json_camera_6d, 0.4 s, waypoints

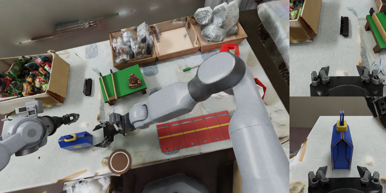R -238 197 855, -77 40 50, -17 -88 44, 75. L -328 91 807, 7 -5 100, 98 -19 -8, 69. Camera 851, -14 -43 -89
{"right": {"position": [-0.238, 0.197, 0.855], "rotation": [-0.612, -0.257, -0.748, -0.169, -0.882, 0.441], "gripper": 0.075}, "left": {"position": [-0.328, 0.091, 0.807], "rotation": [-0.190, -0.981, -0.040, 0.979, -0.187, -0.078], "gripper": 0.069}}

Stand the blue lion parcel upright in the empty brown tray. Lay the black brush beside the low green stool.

{"right": {"position": [-0.280, 0.160, 0.763], "rotation": [-0.614, -0.254, -0.748, -0.172, -0.881, 0.440], "gripper": 0.075}, "left": {"position": [-0.326, -0.002, 0.908], "rotation": [-0.150, -0.982, -0.119, 0.986, -0.139, -0.094], "gripper": 0.070}}
